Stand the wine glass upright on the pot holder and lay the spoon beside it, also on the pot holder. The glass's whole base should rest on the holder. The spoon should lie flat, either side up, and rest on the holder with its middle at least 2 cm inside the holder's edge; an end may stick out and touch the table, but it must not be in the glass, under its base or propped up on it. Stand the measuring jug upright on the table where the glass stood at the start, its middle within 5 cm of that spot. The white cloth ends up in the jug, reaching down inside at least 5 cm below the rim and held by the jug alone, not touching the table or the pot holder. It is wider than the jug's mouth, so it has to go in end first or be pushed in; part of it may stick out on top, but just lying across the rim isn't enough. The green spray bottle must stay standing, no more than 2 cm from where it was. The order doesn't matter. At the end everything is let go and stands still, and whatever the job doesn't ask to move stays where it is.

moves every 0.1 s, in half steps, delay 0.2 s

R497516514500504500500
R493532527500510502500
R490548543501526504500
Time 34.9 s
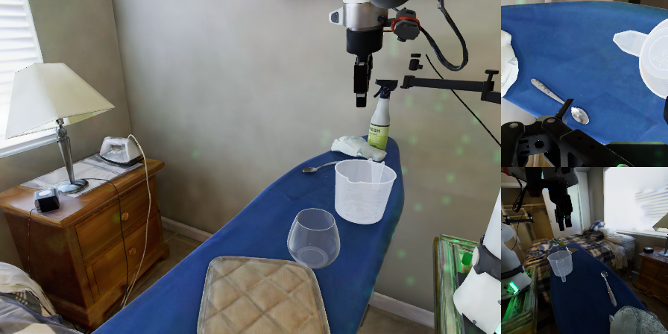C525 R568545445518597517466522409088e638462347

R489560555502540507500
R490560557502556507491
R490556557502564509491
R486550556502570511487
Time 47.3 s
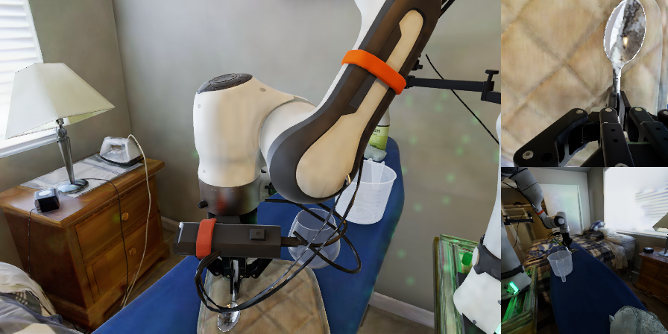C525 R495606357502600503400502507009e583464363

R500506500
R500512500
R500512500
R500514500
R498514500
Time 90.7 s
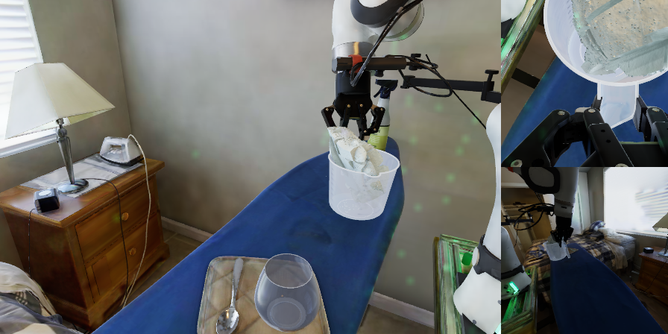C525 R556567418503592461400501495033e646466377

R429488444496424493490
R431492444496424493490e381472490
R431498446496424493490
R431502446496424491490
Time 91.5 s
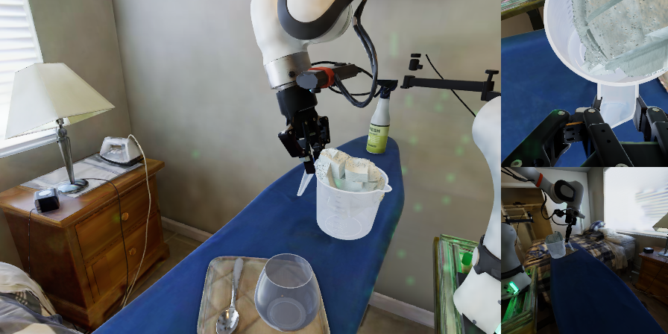C525 R535570402530592475430504429033e618460379

R447556471497472495490
R468552486497484495490
R484528498497494497490
R492506500
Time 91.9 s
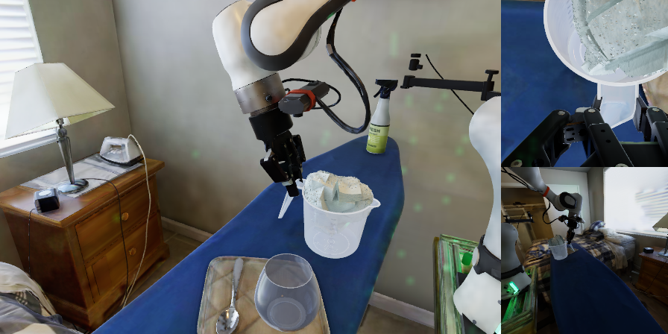C525 R525578394538591484452506413033e601460372

R493490496493500502490
R493484494493500504490
R496484493493500502490
R496486493493502502490
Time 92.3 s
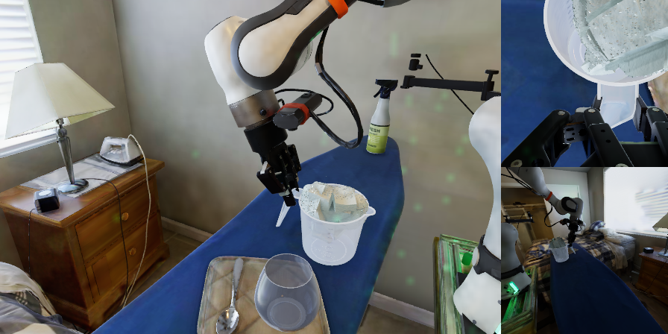C525 R524583394541590487455508411033e594461368

R496486491493502502490
R496486491493502502490
R496486491493500502490
R498486493493500502490
R498486493493502502490
R498486493495502503490
R496486491495502503490
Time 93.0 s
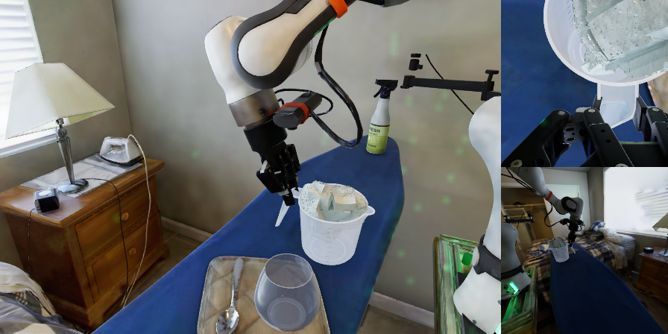C525 R524583394541590487455507411033e594461368

R496486491495502503490
R498486491495502503490
R498486491493502502490
R498486491493502502490
R498486491493502502490
R498486491493502502490
R498486491493502502490
R500486492
R501486494
R504488493
R504490493
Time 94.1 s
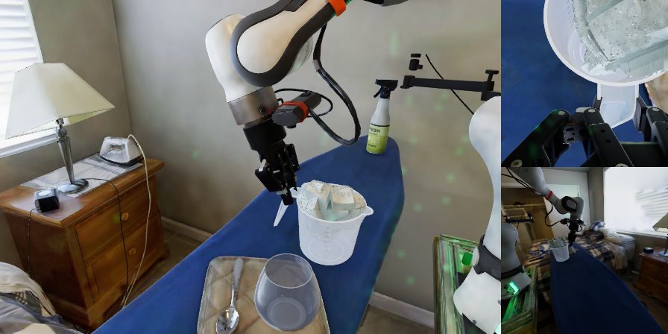C525 R523583394539591485454505411033e594461368

R506490491
R506492493
R506498493
R506504493
R506506493
R506510493
R506514493
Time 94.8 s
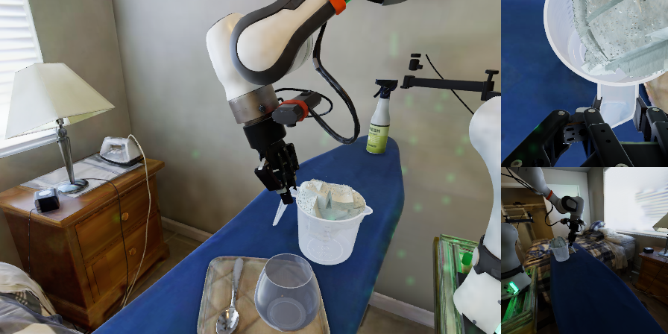C525 R523582394539591484454504412033e594461368

R507518496
R507520496
R507520498
R505522497
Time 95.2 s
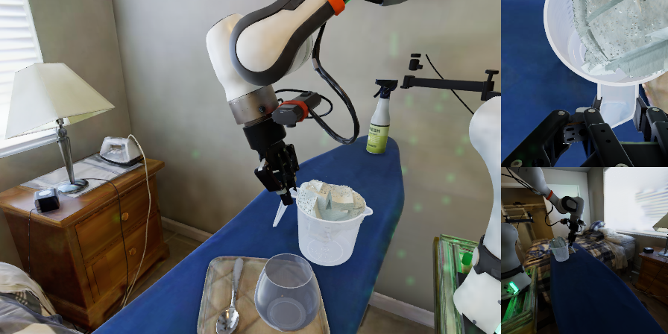C525 R523583394539591483454504412033e594461368

R505522497
R505522497
R505522497
R505522497
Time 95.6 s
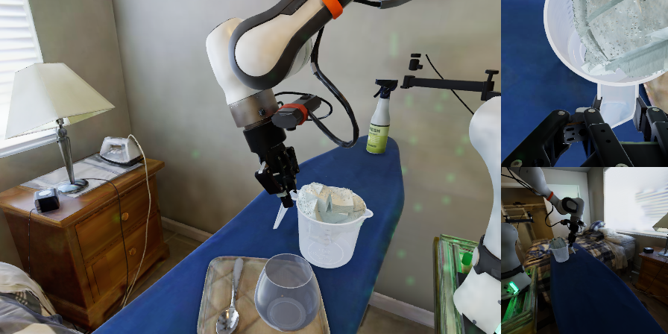C525 R523584394539590483454504412033e593461368

R503522497
R500500500
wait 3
R500500500500500500530
R500500500500500500530
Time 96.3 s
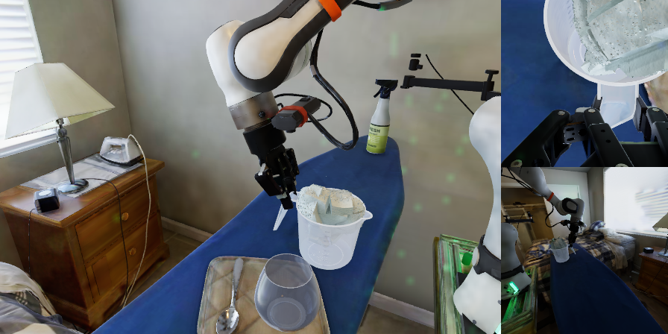C525 R523585394539590483454504412033e592461368

R500500500500500500530
R500500498500500500520
R500500498500500500511
hold
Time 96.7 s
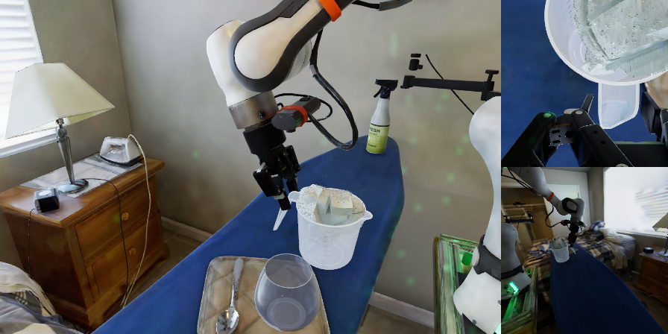C525 R523585394539590483453504412056e592461368

hold
hold
hold
hold
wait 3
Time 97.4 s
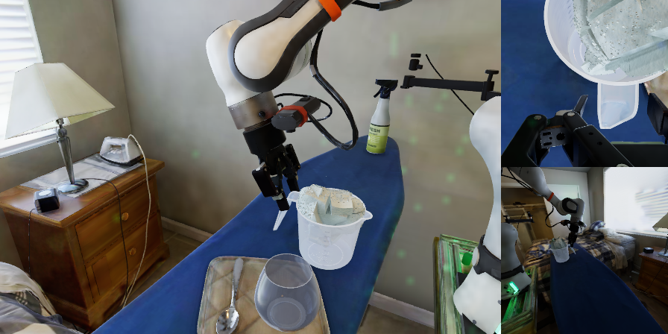C525 R523585394539590483454504412062e592461368

R493482502
R484464506
R470428511
R461398517
R456384518500500498525
R456380520500500498525
R467404517501500496522
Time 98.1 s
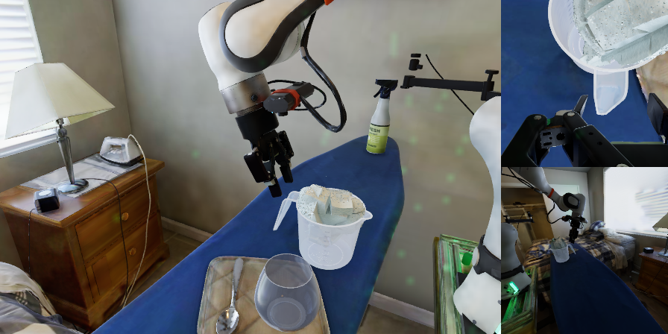C525 R519578395539591483454503412062e592461368

R476430515501500496512
R487462509
R495484505
hold
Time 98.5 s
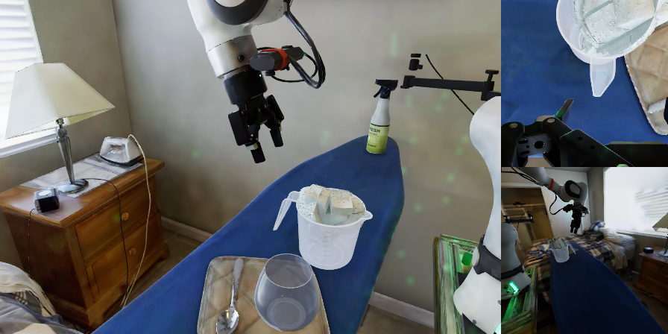C525 R512561398537591483453502412088e593461368

R502502500501500494500
hold
hold
hold
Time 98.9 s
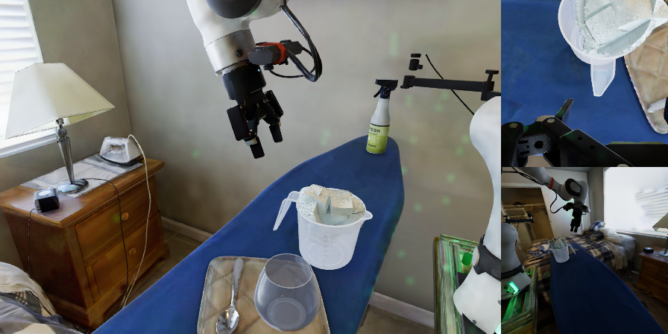C525 R512560398538591483453503412088e592461368

hold
hold
hold
hold
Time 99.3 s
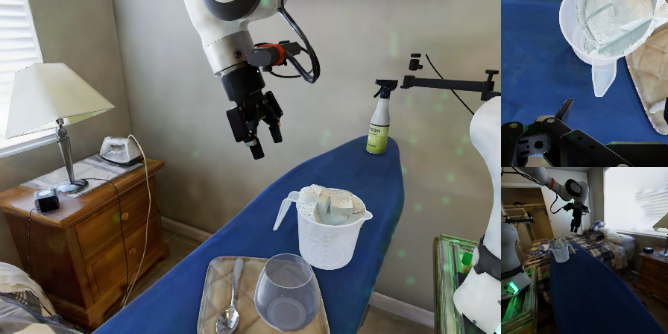C525 R512560398539590483453504412088e591461367

hold
hold
hold
hold
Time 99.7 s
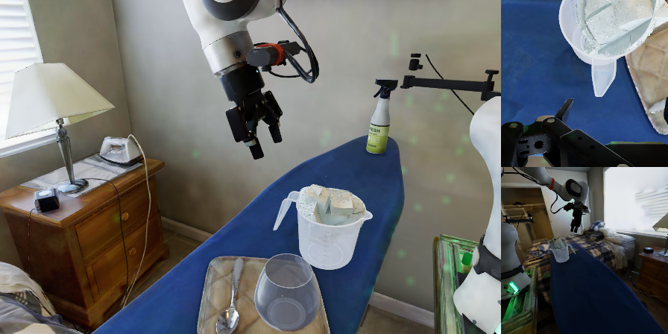C525 R512560398540590483453504412088e591461367

hold
hold
hold
hold
